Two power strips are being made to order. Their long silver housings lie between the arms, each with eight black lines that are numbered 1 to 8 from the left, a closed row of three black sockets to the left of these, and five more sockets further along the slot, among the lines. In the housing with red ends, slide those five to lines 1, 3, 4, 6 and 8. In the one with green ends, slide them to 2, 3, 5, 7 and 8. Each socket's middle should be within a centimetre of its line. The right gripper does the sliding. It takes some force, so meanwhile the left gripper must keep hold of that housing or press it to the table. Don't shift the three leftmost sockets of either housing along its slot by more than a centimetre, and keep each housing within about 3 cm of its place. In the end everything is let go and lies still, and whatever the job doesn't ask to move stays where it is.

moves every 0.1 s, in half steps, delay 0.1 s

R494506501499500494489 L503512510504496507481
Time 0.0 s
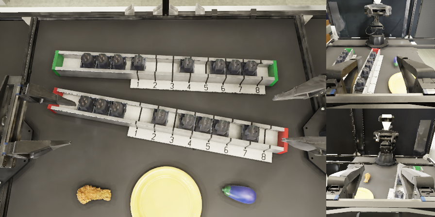C572 R542591279400494496496498600063 L459598279600499499499498400063

R486512504499502487489 L508526518509494516481
R476518507500502479493 L513542534513488527489
R467520508500504472500 L517552548519484533500
R466520513499506470500 L513550553520486537500
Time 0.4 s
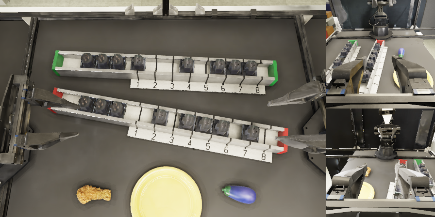C572 R540595279400504496496499600052 L460605282599511503503503400045

R469520514501506469500 L508552553518486538500
R470522515499506470500 L503550552518488538500
R471520514499506470500 L500552551516490539500
R474518515500506472500 L494550550513492539500
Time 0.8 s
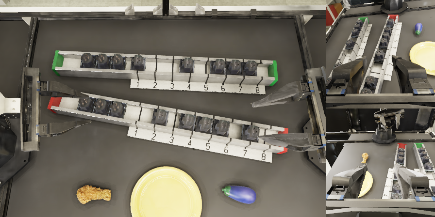C572 R536601281403523499499500600052 L461615291593534513508515401045

R476516514500506472500 L492546549513494539500
R480518517499506470500 L485544546508494537500
R480518517499506470500 L481544543506494538500
R483518519499508470500 L478544541503496537500
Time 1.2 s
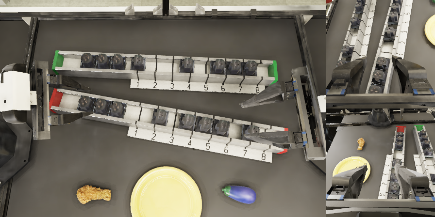C572 R533608283409542501502501600052 L459626298581555519506524403045

R483516519499508470500 L477540539503498537500
R485516518500506472500 L473536537501498537500
R488516519498506473500 L471534533498500536500
R491514519498508473500 L467534531497502534500
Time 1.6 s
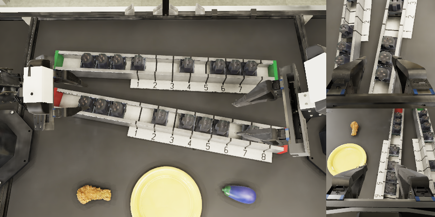C572 R531614285419559504505501600052 L454634304565573520501526403045

R493512520498508473500 L465532527494502534500
R494508517498508473500 L463526524491502533500
R495510519498508473500 L462524522491504533500
R498508520497508472500 L460520519489504532500
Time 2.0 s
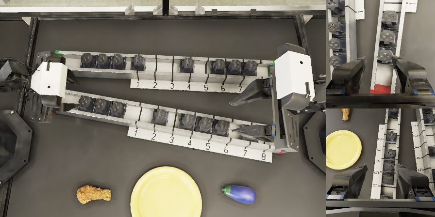C572 R531619288432573505509501600052 L447642309547587516493521403045

R499508519498508473500 L462518515488504528500
R496498516498506485500 L477508511491502517500
R496496514499506487500 L481504507490504515500
R498498513499508487500 L481502507492504514500
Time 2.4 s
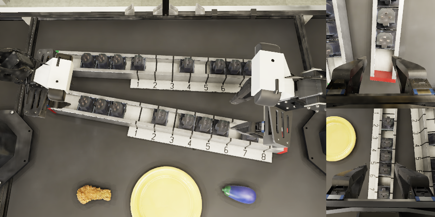C572 R533623290446584506512500599052 L440646310532594508487513402045

R498494513500506488500 L481502507491504512500
R497492511499504491500 L483500507492502510500
R497490511499504494500 L488498507492502507500
R497490511499504494500 L489498504492502507500
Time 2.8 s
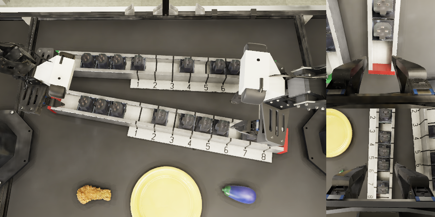C572 R533626291454589507515500599052 L436648311524597502484506401045

R497490511501504495500 L489496504492502507500
R498490508500504493500 L489498504492502507500
R496488509 L493496504496502505500
R495486508 L499494505
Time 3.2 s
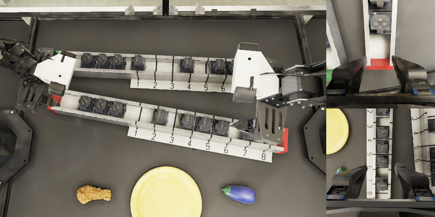C572 R534627292460592507516499599052 L433649311518598497482500402045

R492484507 L502492503
R491484505 L505492504
R493482504 L506492506
R494484506 L506492506
R492482507 L503494505
R492482507 L506492506
R491482505 L503492505
R492484507 L506492506
R493484504 L502494503
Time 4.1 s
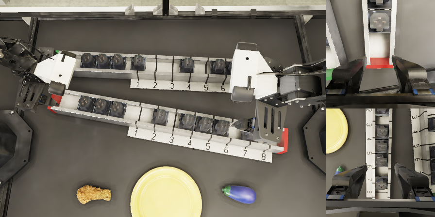C572 R535627292461592507516499599052 L433648311517598496482499402045

R494482506 L502494503
R494484506 L502494503
R494482506 L504496502
R494484506 L504496502
R491482505 L502494503
R494484506 L502496503
R493484504 L504494502
R494484506 L502496503
R494482506 L504494502
R492482507 L504494502
R494484506 L502496503
R494484506 L504496502
R494484506 L502494503
R493482504 L504494502
R493484504 L504494502
R474500511 L503504501
R454516513 L503514498
R437528516 L504516495
R430532518 L501516495
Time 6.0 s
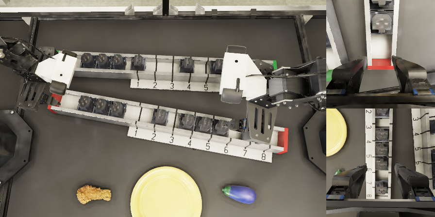C572 R531631293462592507517499599052 L434649312518598497482500402045

R431526517 L500516493
R431526517501502506500 L500516493
R430528518501502506500 L501516490
R435526520501502506500 L499516491
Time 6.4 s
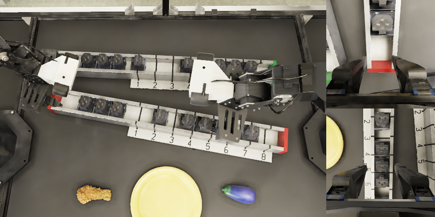C572 R520640295462592507517499599052 L434652311518598497483501402045

R431524520502500508500 L500516493
R428526519501500506500 L500518493
R430520518502500508500 L500516493
R434512518502500508500 L496514493
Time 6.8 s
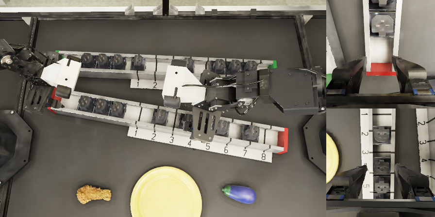C572 R510648297463592507518499598052 L434654311518598497483500401045

R440506517501500506500 L492514491
R445500516501500506500 L490512492
R452496517501502506500 L490510492
R460490514502500508500 L492508495
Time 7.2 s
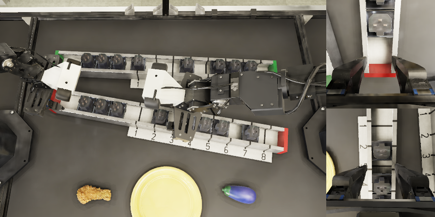C572 R501654298463593507518499598052 L433656311518598497482500402045

R467484510501500509500 L494508494
R469478511502500511492 L492506495
R472480512502500508492 L492508495
R471478510502500508495 L491506496
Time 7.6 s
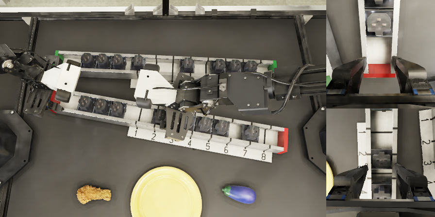C572 R498656299463593507518499598047 L433657310519598497482501402045

R471480510502500508500 L490508494
R474480511502500508500 L488510495
R478480510501500506500 L485512495
R480474509502500508500 L488510495
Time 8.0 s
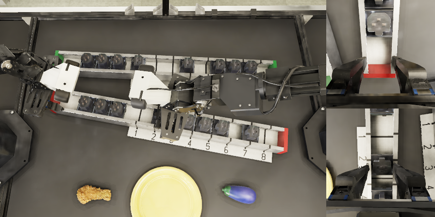C572 R495658299463593507518499598044 L433657310520598498482501402045

R484472509502500508500 L488510495
R486470508502500508500 L487510494
R486472508502500508500 L488510495
R488472507502500508500 L489510493
R486470508502500508500 L488510495
R486472508502500508500 L488510495
R488470507502500508500 L490510494
R488470507501500506500 L487510494
R487470505500500507500 L488510495
R488472507502500508500 L488510495
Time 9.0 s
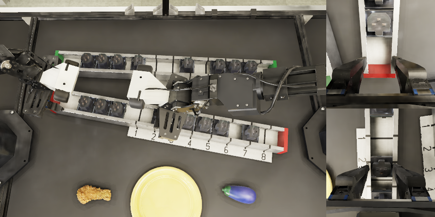C572 R494658299463593507518499598044 L433657310520598498482501402045

R488472507502500508500 L488510495
R488472507502500508500 L488510495
R488472507502500508500 L487510494
R487470505502500508500 L487510494
R489470504502500508500 L487510494
R490472506502500508500 L487510494
R488472507500500507500 L488510495
R490472506500500507500 L488510495
R491472508501500506500 L488510495
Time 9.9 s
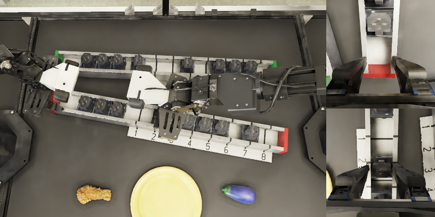C572 R494658299463592507517499598044 L433657310520598498482501402045

R491472508501500506500 L487510494
R489472509502500508500 L490508494
R488472507502500508500 L488510495
R489474509502500508500 L488510495
R490472506502500508500 L487510494
R492474510501500506476 L484512493
R495476512501500506476 L481516491
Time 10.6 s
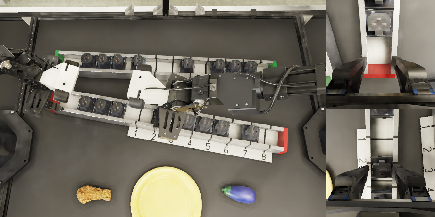C572 R494658300462592507517499598039 L433657310520598498482501402045

R464472519501502506487 L480516493
R433472521501502506490 L480514493
R421468523502500508490 L481516491496500505500
R417468525502500508490 L482516492497500506500
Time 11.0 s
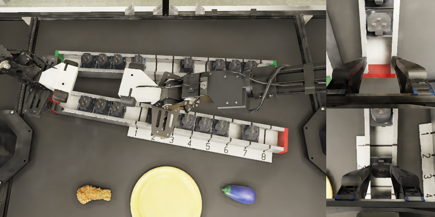C572 R489658301463593507517499598031 L433656310521598498482502402045

R415466525502500508490 L482516492497500506500
R440462521502500508521 L482516492497500506500
R470462513502500508521 L480514493497500506500
R514464501501500509514 L482514492497500506500
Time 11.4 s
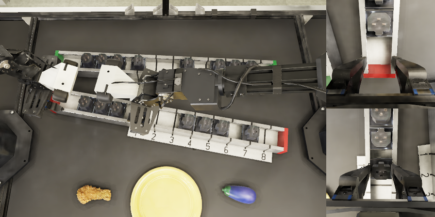C572 R479658303463593507517499598043 L433656310521598498482502402045

R547466493502500508500 L482516492497500506500
R558462489503500510500 L480516493497500506500
R562458487502500511500 L482514492497500506500
R568464481502500511500 L482514492497500506500
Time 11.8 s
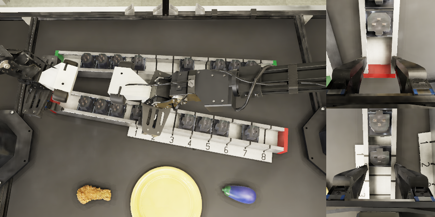C572 R487659302464593507518499598051 L433656310521598498482502402045

R560466479501500509500 L483514494497500506500
R561468481502500508500 L482516492497500506500
R568472481502498508500 L480516493497500506500
R560472483502498508500 L482514492497500506500
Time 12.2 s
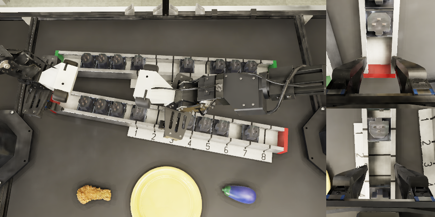C572 R499658300463593508519499598051 L433656310521598498482502402045

R563476484501498506493 L482514492497500506500
R567478484500500507493 L482514492497500506500
R539478487500500507473 L482514492497500506500
R501476495502498508476 L482516492497500506500
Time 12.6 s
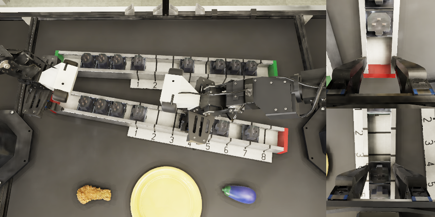C572 R511658297463592508518499598040 L433656310521598498482502402045

R470478504501498506486 L482516492497500506500
R450478513501498506490 L482516492497500506500
R439476515501500506490 L482514492497500506500
R438474520501500506490 L482514492497500506500
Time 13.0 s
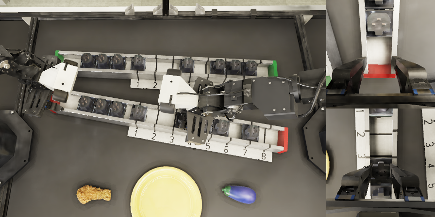C572 R508658297463592508518499598031 L433656310521598498482502402045

R460476514501500506521 L483514494497500506500
R477474511501500509521 L483514494497500506500
R516478500502500508515 L482516492497500506500
R545480490502500508500 L482516492497500506500
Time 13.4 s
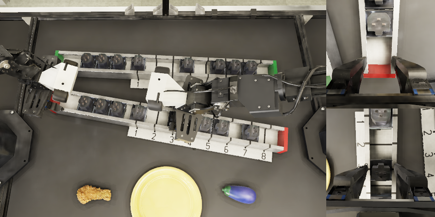C572 R504658298463593507517499598050 L433656310521598498482502402045

R547478489501500506500 L482514492497500506500
R552476486501500506500 L482514492497500506500
R563480481501500506500 L482516492497500506500
R546480484501498506500 L482514492497500506500
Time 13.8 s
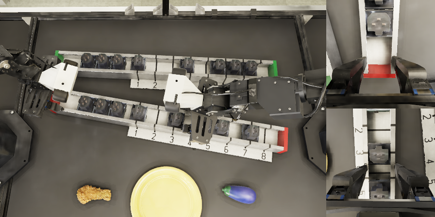C572 R513658297463592508519499598051 L433656310521598498482502402045

R545482485501498506492 L482516492497500506500
R550484487501498506492 L481516491497500506500
R529482490501498506472 L482514492497500506500
R497480495501498506476 L482516492497500506500
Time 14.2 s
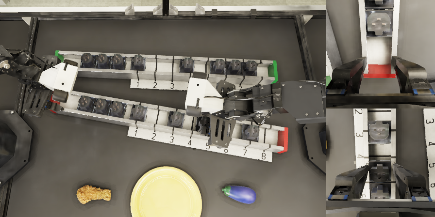C572 R522658295462592508518499598040 L433656310521598498482502402045

R472482503501498506487 L482516492497500506500
R455482510501498506490 L481516495497500506500
R444482515501500506490 L482514492497500506500
R443478517501500506490 L482516492497500506500
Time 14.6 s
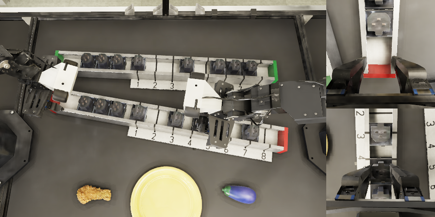C572 R519658295462592508518499598031 L433656310521598498482502402045

R465482511500500504521 L482514492497500506500
R480480509501500506521 L482514492497500506500
R515482498501500506515 L482516492497500506500
R546486487501500506500 L483516494497500506500
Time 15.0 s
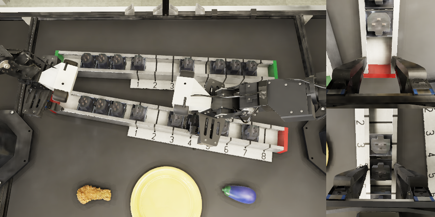C572 R516658296462592508517499598050 L433656310521598498482502402045

R544482488501500506500 L482516492497500506500
R550484487501500506500 L482514492497500506500
R562490482 L482516492497500506500
R565488480501498506492 L480516493497500506500
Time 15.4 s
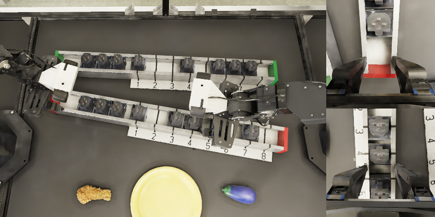C572 R525658295462592508519499598051 L433656310521598498482502402045

R563490484500498504492 L480516493497500506500
R541490487500498504472 L482516492497500506500
R521490492500500504476 L483514494497500506500
R525494492500500504487 L482516492497500506500
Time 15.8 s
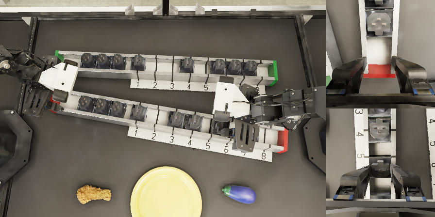C572 R534658293461592508518499598033 L433656310521598498482502402045

R540494488499500503490 L482514492497500506500
R544494488499500503490 L483514494499500505500
R541494487499500503490 L482514492497500506500
R524494490501498502521 L480516493497500506500
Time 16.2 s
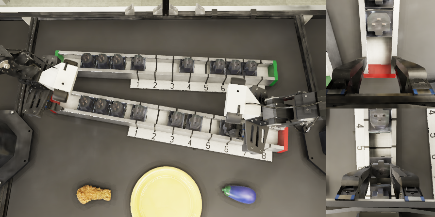C572 R540658292460591508518499598031 L433656310522598498482502402045

R507492496501498502521 L482516492497500506500
R527496491500498500515 L482514492497500506500
R553496487 L482514492497500506500
R564498486499500503493 L481516491497500506500
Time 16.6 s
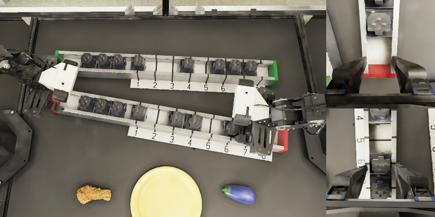C572 R545658291461592508518499598051 L433656310522598498482502402045

R559498486499500503493 L480516493497500506500
R541500490501500502472 L479516492497500506500
R522498494501498502476 L482514492497500506500
R538498489501498502486 L481516491497500506500
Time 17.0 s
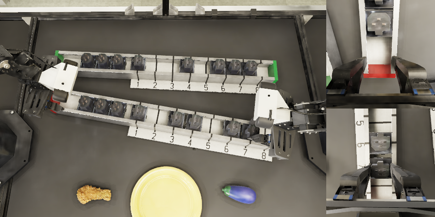C572 R553658289460591508519500598033 L433656310522598498482502402045

R565502488502498499490 L482514492497500506500
R573500485502498499490 L482514492497500506500
R570500485502496499490 L482514492497500506500
R542500492500498500521 L482514492497500506500
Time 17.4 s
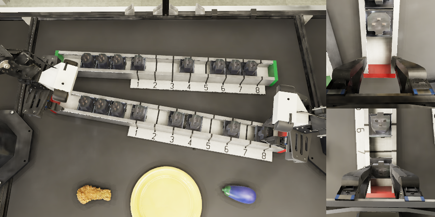C572 R563657287459591508519500598031 L433656310522598498482502402045

R514500496500498500521 L482516492497502506500
R502474499500500500515 L484500493497500506500
R500450500 L487486494497500506500
R488422519501496502500 L494462501
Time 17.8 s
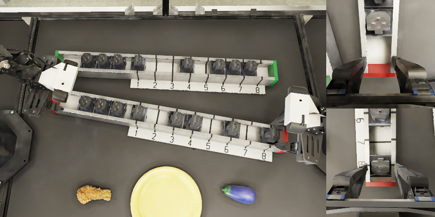C572 R567656287460591508519500598051 L432657310520598497482501402045

R470402536502494503500 L506438510500496500500
R462420562499498503500 L509442527502494499500
R458442571 L504458539502494499500
R455462573498500504500 L502472547501492497500
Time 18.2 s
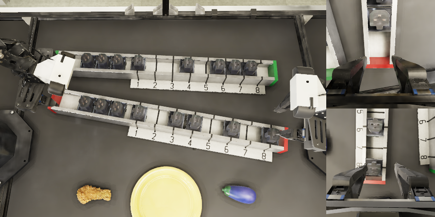C572 R564643293460591507514498599051 L432649312517598496483499401045

R455468573 L500484551500494500500
R455472573499498503500 L503488552502494499500
R454470576 L501492553502494499500
R454470576499496503500 L501496553501494497500
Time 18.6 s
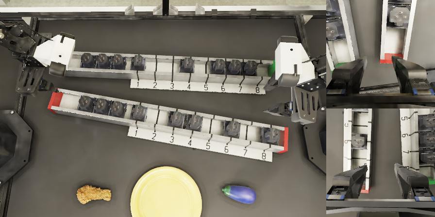C572 R557639305460591506512499599051 L432647320517598497487499401045

R452470577 L499498554
R455470577499496503500 L500496556501494497500
R455468577 L502496555501494497500
R457468574502496503500 L501496553502494499500
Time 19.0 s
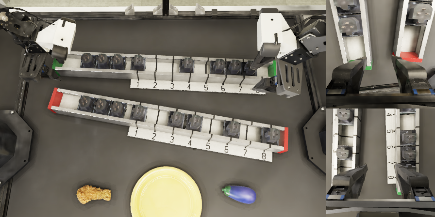C572 R550636318460592504508499600051 L432647329518598497490499401045

R462472566 L500498544
R469472553 L501494537502496499500
R472476544500498504500 L500494532
R476472538501498506500 L499496526502496499500
